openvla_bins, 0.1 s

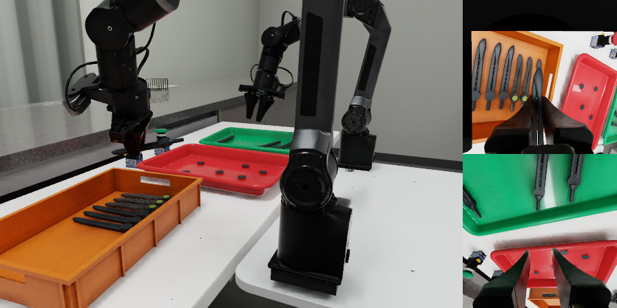R 67 -110 1064, -27 96 5, 79 25 -55, 27. L -173 -15 662, -8 77 63, 13 -62 78, 12. Camera 293, 0 -96 -27

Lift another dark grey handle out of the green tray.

131 130 132 131 132 123 71 123 132 122 122 128 135 0
